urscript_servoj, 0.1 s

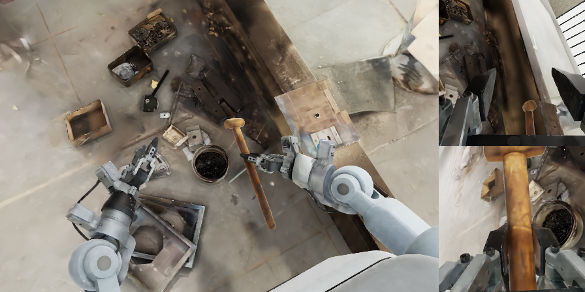R joints -94 62 28 112 70 -26 -1, 385 -157 229, 71 49 -49, -2 -69 -72, 23. L joints 75 -72 -28 -116 -71 41 -2, 478 64 374, 70 -65 -29, -21 -58 79, 56. Camera 146 51 1206, 29 -15 -95, -46 -89 0
servoj([-1.6426, 1.0760, 0.4826, 1.9625, 1.2254, -0.4553, -0.0126]) # right
rq_move(196) # right
servoj([1.3170, -1.2535, -0.4956, -2.0211, -1.2402, 0.7241, -0.0421]) # left
rq_move(113) # left

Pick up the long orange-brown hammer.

servoj([-1.6038, 1.1438, 0.5266, 1.9535, 1.4005, -0.4655, -0.0655]) # right
rq_move(255) # right
servoj([1.3009, -1.2657, -0.4531, -1.9607, -1.4271, 0.7460, -0.0407]) # left
rq_move(114) # left
